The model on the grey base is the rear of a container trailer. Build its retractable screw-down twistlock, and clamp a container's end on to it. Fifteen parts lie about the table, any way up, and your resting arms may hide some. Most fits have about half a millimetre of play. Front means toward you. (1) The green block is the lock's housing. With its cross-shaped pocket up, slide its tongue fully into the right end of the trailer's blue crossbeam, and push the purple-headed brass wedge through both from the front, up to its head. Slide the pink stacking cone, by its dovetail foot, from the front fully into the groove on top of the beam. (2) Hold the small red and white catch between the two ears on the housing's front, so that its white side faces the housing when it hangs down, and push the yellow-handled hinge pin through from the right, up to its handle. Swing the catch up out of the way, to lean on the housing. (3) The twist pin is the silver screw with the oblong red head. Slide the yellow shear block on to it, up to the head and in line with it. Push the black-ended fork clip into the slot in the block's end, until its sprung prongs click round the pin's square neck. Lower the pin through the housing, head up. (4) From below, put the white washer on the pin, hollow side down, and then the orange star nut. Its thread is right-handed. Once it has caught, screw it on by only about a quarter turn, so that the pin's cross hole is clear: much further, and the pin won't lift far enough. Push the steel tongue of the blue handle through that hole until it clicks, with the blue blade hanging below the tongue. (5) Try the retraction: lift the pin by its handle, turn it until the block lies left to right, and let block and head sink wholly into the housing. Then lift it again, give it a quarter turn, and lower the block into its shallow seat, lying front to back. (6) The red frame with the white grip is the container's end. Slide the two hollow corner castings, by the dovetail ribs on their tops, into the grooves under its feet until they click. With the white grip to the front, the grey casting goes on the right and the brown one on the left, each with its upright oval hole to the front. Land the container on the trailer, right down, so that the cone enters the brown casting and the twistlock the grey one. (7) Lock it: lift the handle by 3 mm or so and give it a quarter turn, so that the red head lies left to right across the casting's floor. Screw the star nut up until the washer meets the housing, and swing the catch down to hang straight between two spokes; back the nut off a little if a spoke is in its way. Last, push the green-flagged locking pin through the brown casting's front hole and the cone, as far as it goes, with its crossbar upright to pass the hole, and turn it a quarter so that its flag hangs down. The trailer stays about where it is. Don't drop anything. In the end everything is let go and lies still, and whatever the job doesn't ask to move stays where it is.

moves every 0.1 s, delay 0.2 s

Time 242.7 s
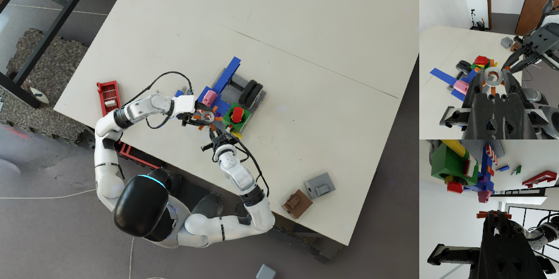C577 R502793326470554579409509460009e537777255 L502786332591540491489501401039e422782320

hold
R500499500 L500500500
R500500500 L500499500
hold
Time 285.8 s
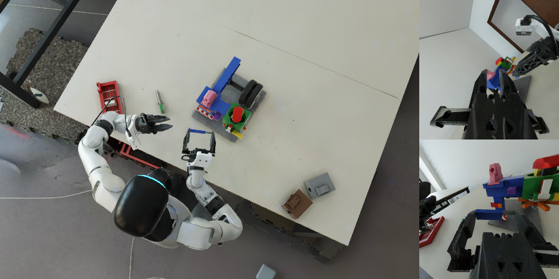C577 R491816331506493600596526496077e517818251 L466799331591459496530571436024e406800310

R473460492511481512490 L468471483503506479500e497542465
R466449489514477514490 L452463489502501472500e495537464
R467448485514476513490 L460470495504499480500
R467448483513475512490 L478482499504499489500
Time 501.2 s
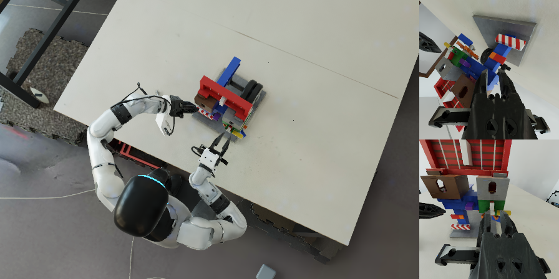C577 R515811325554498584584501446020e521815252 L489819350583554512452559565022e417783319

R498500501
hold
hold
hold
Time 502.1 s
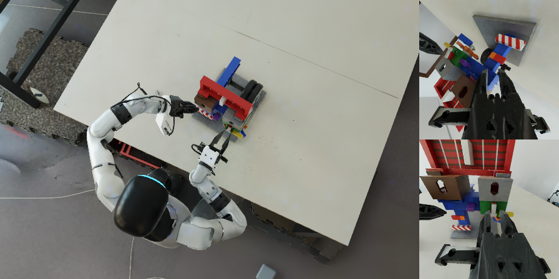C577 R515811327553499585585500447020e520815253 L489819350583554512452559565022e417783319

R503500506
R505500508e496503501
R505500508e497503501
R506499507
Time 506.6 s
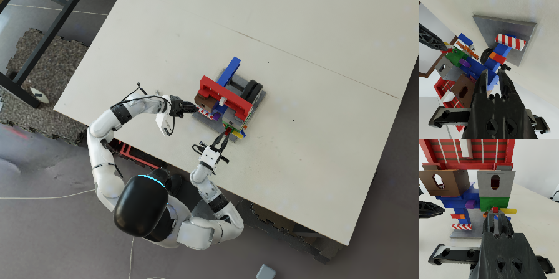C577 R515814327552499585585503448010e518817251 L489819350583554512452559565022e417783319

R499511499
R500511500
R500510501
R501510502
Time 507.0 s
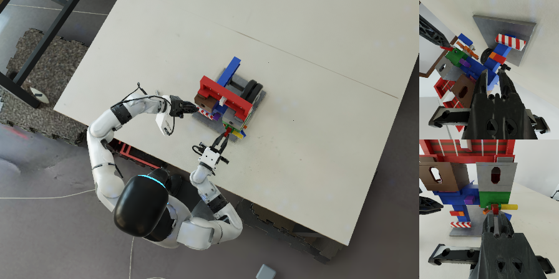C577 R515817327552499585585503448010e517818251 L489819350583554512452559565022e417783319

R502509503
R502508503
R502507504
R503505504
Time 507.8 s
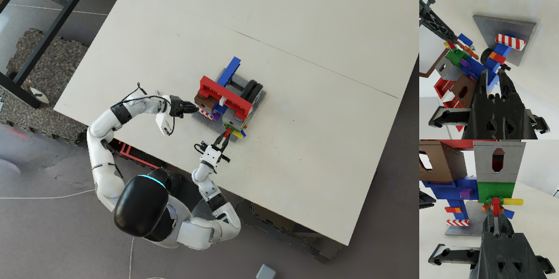C577 R516822330552500585585502448010e516819251 L489819350583554512452559565022e417783319

R505499507
R503498505
R502498502
R501498501
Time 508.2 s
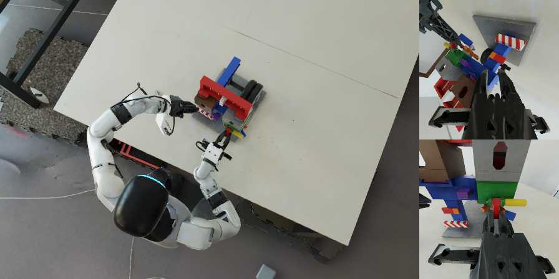C577 R518823332552500585585501448010e516818253 L489819350583554512452559565022e417783319

R501497501
R501497501
R501498501
R501498501
R501498501
R500498501
R500498500
R500498500
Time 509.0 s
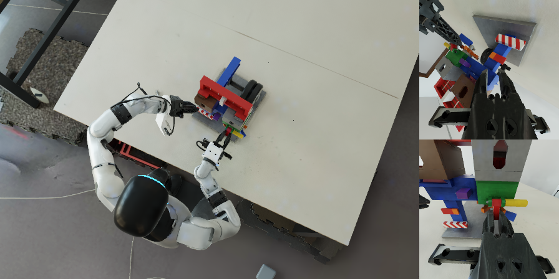C577 R518823332552500585585501448010e516818253 L489819350583554512452559565022e417783319

R500498500500500499514
R500498500500500499507
hold
R500503499
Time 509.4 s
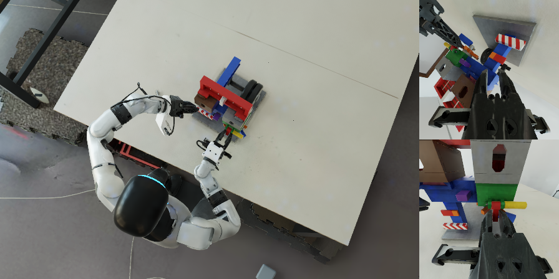C577 R518822333553499585585502447017e516818253 L489819350583554512452559565022e417783319

R500502499
R500502499
R500502499
hold
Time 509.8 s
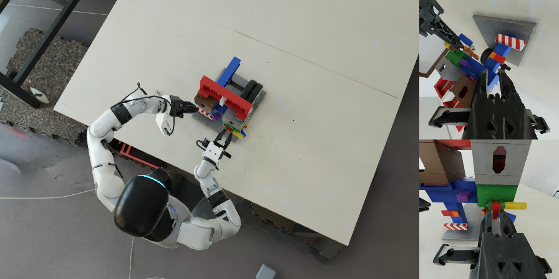C577 R518821332553499585585501447017e516818253 L489819350583554512452559565022e417783319

hold
R496502494
R493502489
R491500488
R492498493
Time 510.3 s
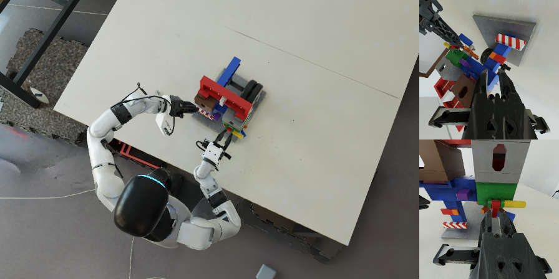C577 R518822331553500585585500447017e516818253 L489819350583554512452559565022e417783319

R492498495
R492499495
R492499494
R492499494
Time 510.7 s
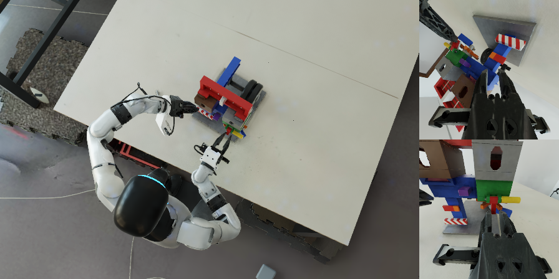C577 R516822328554500584584500446017e516819250 L489819350583554512452559565022e417783319

R492499494
R492499494
R494499497
R495499499
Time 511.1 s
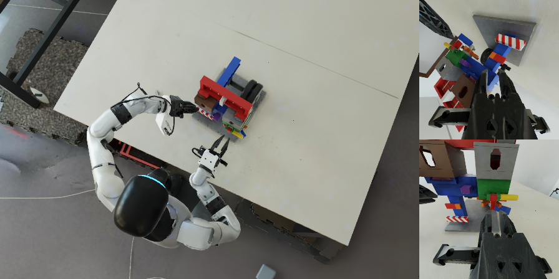C577 R515822325554500584584500446017e516819249 L489819350583554512452559565022e417783319

R496500501
R496500501
R496500501
R496500501
R497500501
hold
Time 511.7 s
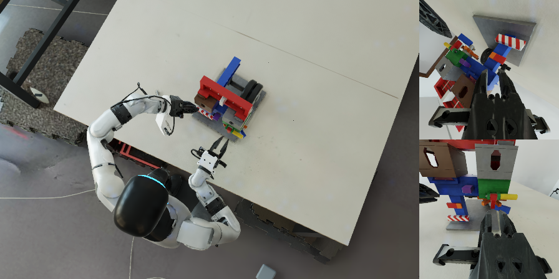C577 R514822325553499585585500447017e516819248 L489819350583554512452559565022e417783319

hold
hold
hold
hold
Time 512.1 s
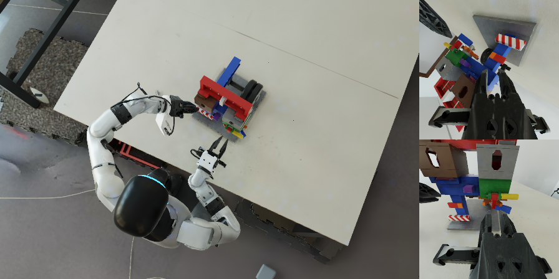C577 R514822325553499585585500447017e516819249 L489819350583554512452559565022e417783319

R491496503499495497483 L493496498
R482492505497490494483 L485493497499501499500
R474486513497491494495 L475487494498502498500
R472483518498494496500 L469485491497502498500
R479489516498497498500 L475488491497502499500
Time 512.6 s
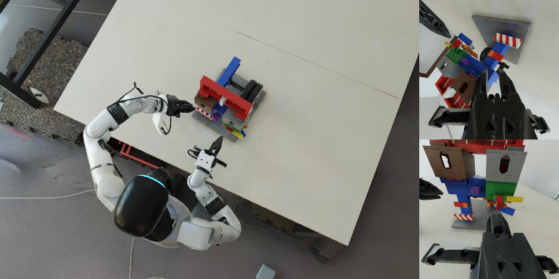C577 R510820326547498588588496453000e516819250 L485817350583554512452559565022e414782318

R489493510498503501500 L478488490498502499500
R495495507499508505500 L478488491
R496494507500509506500 L477487493
R500496505500509504500 L482491492
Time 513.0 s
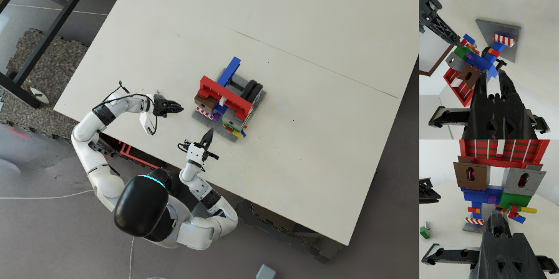C577 R501815332546499589589497454000e512819257 L473812349584554512453560565022e405778315

R501498503500505502500e486505503 L486493493
R502500501e490505498 L488494495500500500500
R503498501 L490495496
R502497501 L492496496
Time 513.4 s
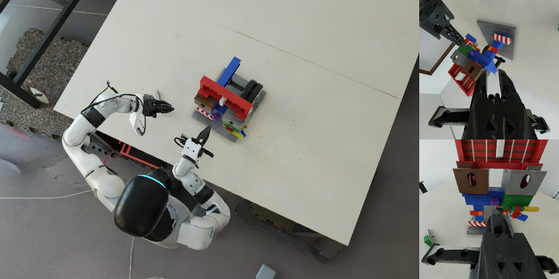C577 R501814333552501586586501448000e508820261 L468809347584554511453560565022e401776312

L493497497
L493497497499500500500
L492497498
Re494503497 L493497498
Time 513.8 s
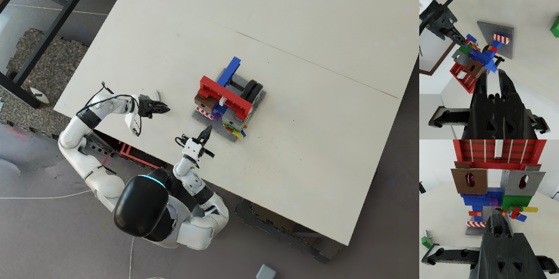C577 R501814333552500585585500448000e506821260 L465808346583554511453559565022e399774310

Re494503497 L496497499
L498499500
hold
hold
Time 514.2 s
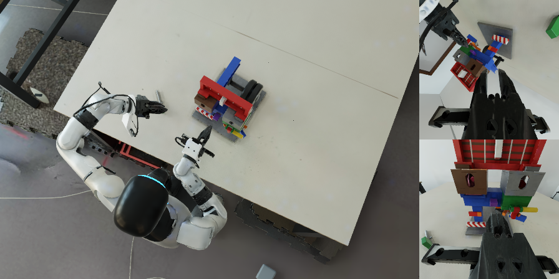C577 R502813333553500585585500447000e505822259 L463807345583554511453560565022e398774309

hold
R500500503
R502500505
R504500507
R504500508
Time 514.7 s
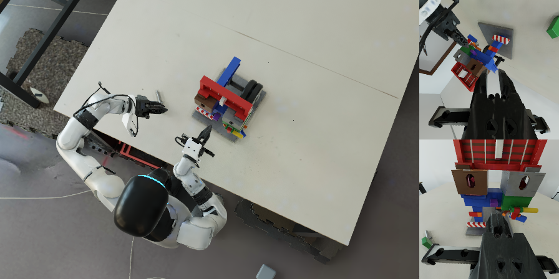C577 R502813333552500585585500448000e505822259 L463806345584554511453560565022e398774309

R504500508
R504501508
R503502506
R503502506
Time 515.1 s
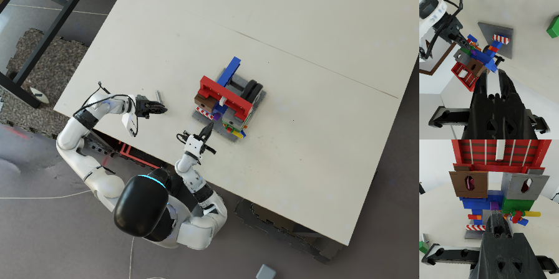C577 R503813336552499585585499448000e506821261 L463806345584554511453560565022e398774309

R503502506
R503501506
R503501505
R503500503
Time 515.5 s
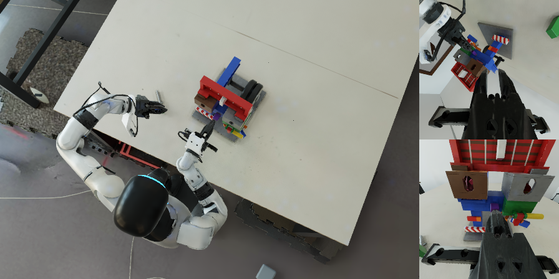C577 R504813338552499585585499448000e506821262 L463807345583554511453560565022e398774309

R504500502
R504499502500501500500
R505499502
R505499501
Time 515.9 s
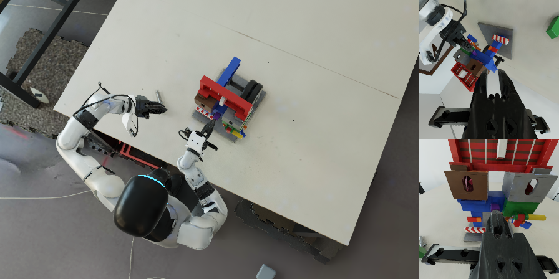C577 R504813339552500585585500448000e506820262 L463807345583554511453560565022e398774309

R500500500
hold
hold
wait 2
R498500495
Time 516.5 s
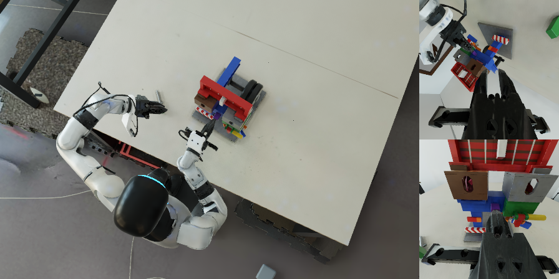C577 R504813339552500585585500448000e506821262 L463807345583554511453560565022e398774309

R496500491500499500500
R494500489
R495501493
R495501494
R496502493
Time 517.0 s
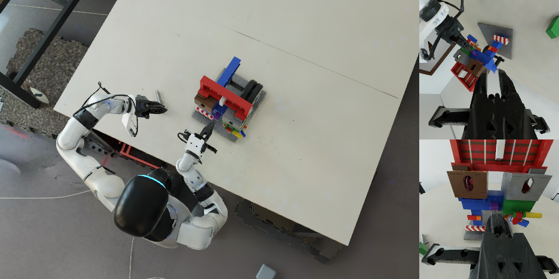C577 R503813336552499585585500448000e506821261 L463807345583554511453560565022e398774309

R495501492
R495501492
R495501492
R496502494
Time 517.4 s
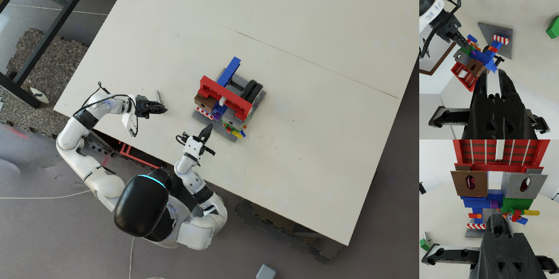C577 R502813334552499585585500448000e506822260 L463807345583554511453560565022e398774309

R498502497
R499502498
R500502499
R500502499
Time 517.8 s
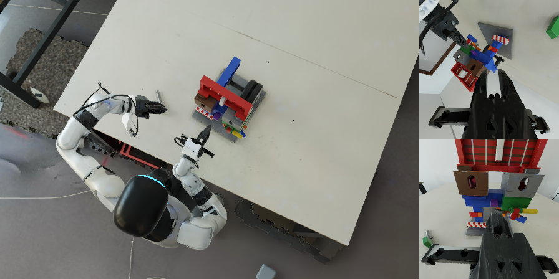C577 R501813333552499586586500448000e505822259 L463807345583554511453560565022e398774309

R500502499
R500502499
hold
hold
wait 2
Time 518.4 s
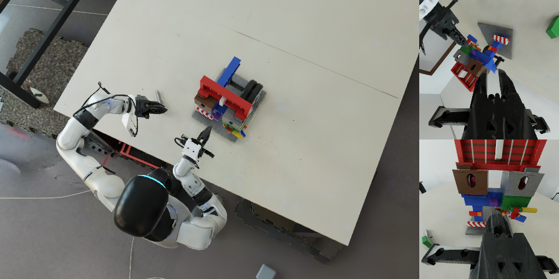C577 R501813333552500585585499448000e506822258 L463807345583554511453560565022e398774309

R501505502499497500500
R503511503498493501500
R506523506496485503500
R508532508495479505500
R512536505495471507500
R514536502496467509500
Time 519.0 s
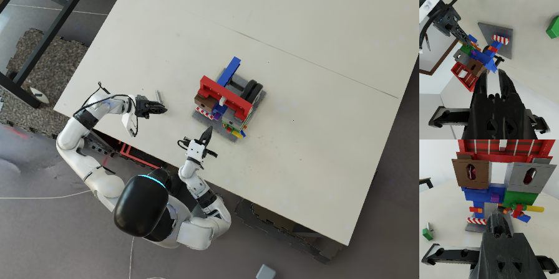C577 R503820334538504593593498462000e511820253 L463807345583554511453560565022e398774309

R520530495496465508500
R523524491496464506500
R530511485496465500500
R534500482496466495500
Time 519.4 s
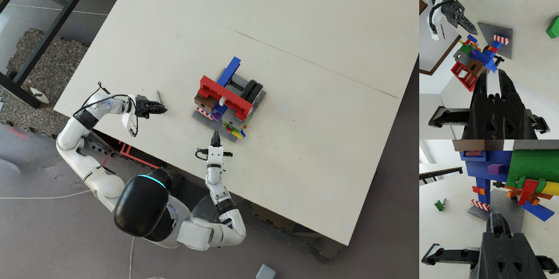C577 R507832333499512599600502500000e521815246 L463807345583554511453560565022e398774309

R538485480496467492500
R541477479495469491500
R545467480495474493500
R547462483494479496500
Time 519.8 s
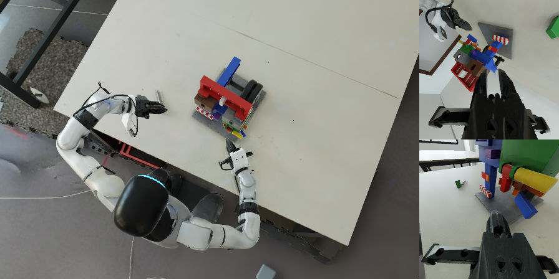C577 R516834325457522588589497545000e530805245 L463807345583554511453560565022e398774309

R540459491497487502500
R532459497498493507500
R521471499500498507500
R513483500501501504500
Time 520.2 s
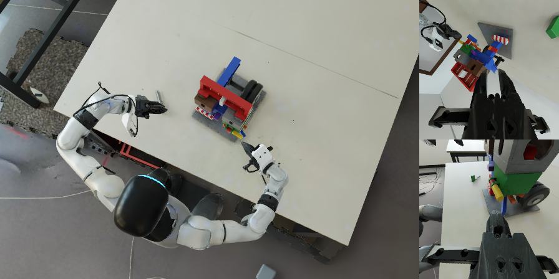C577 R528822320435530570573497569000e534797251 L463807345583554511453560565022e398774309

R508491500502503502500
R507490502503503502500
R507490502503503502500
R508491503503503501500
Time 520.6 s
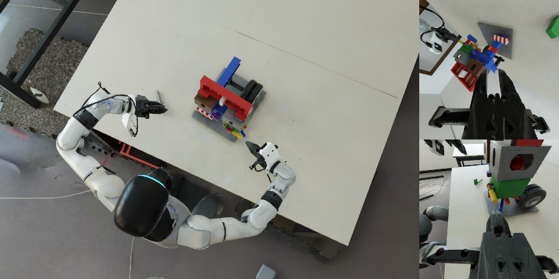C577 R531819320432529568571501571000e534795254 L463807345583554511453560565022e398774309

R505492502502502501500
R503495502
R501497501
hold
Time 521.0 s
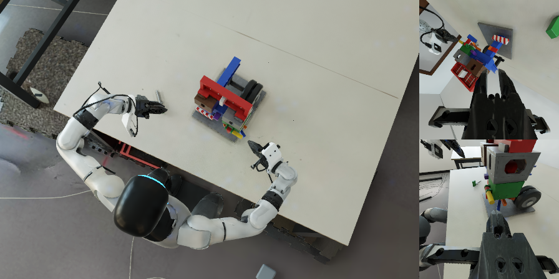C577 R532817320433527570572500569000e534795254 L463807345583554511453560565022e398774309

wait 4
R498500501
R495499503
R493499504
R493501503
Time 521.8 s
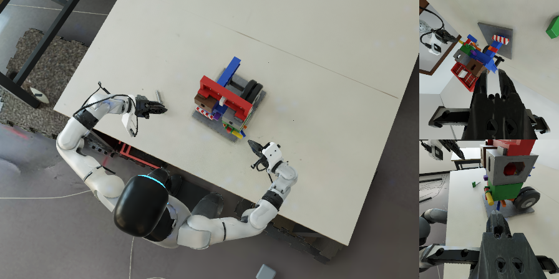C577 R532816321433526570573500569000e534795254 L463807345583554511453560565022e398774309

R493503503
R493503503
R494503502
R495503501
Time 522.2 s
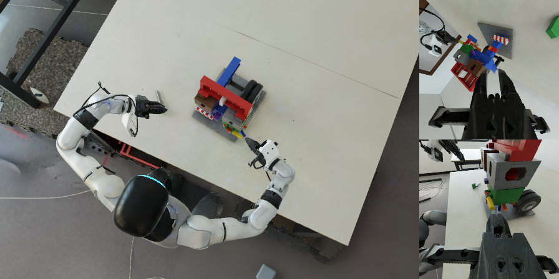C577 R529815323434525570573500569000e535794254 L463807345583554511453560565022e398774309

R495504501
R496504501
R496504500
R497503500
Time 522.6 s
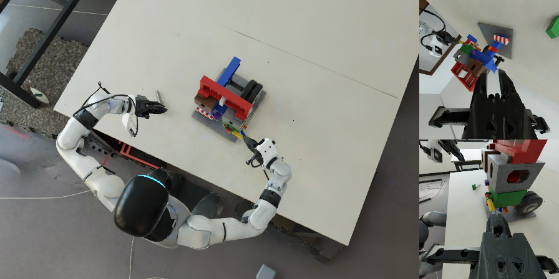C577 R528815324433525570573500569000e535794254 L463807345583554511453560565022e398774309

R496503500500499500500
R495503500
R494503500501498501500
R494503500
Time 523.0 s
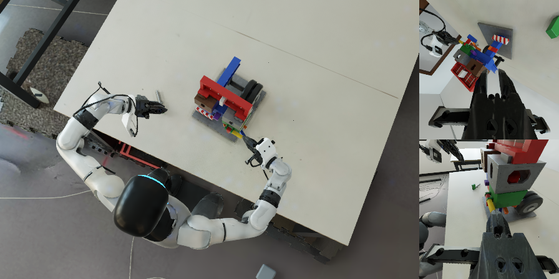C577 R528815324434525571573500568000e535794253 L463807345583554511453560565022e398774309

R500500500500500500500
hold
hold
hold
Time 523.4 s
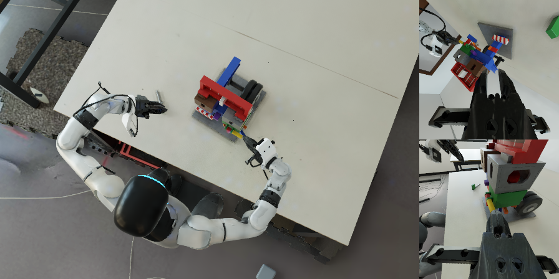C577 R528815324434525571573499568000e535794253 L463807345583554511453560565022e398774309

hold
R503501497
R507502494
R509503493
R506502495
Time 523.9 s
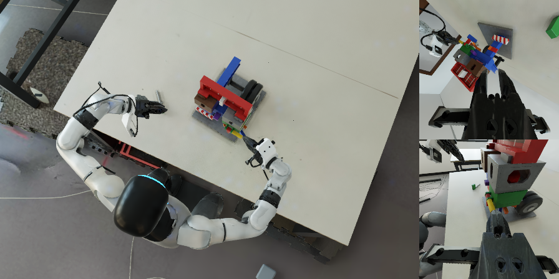C577 R528815323434525571573500568000e535794253 L463807345583554511453560565022e398774309

R505503495
R506503494
R508503494
R507503494
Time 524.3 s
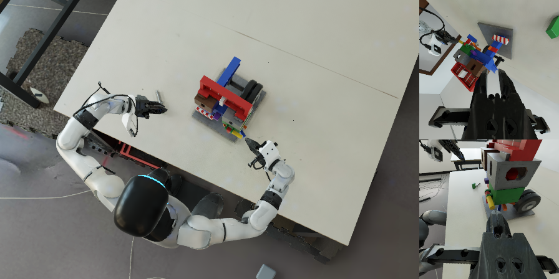C577 R531816321434525571573499569000e535794253 L463807345583554511453560565022e398774309

R506503495
R503502497
R501502498
R500502499
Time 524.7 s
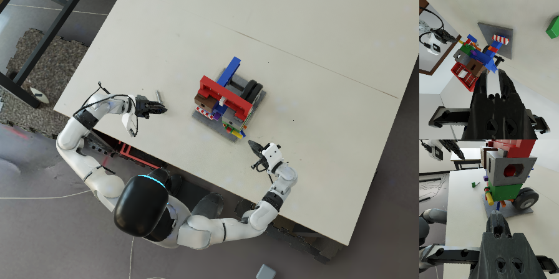C577 R533816320434525571573499568000e535795253 L463807345583554511453560565022e398774309

R500502499
R500502499
R501502499
hold
hold
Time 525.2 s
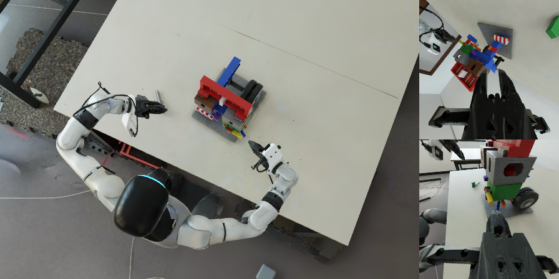C577 R533816320434525571573499568000e535795253 L463807345583554511453560565022e398774309

hold
hold
R508490496502506503500 L501511505498493505500
R517479492504513506500 L502523511495487510500
R528463487505522507500 L503535515491479516500
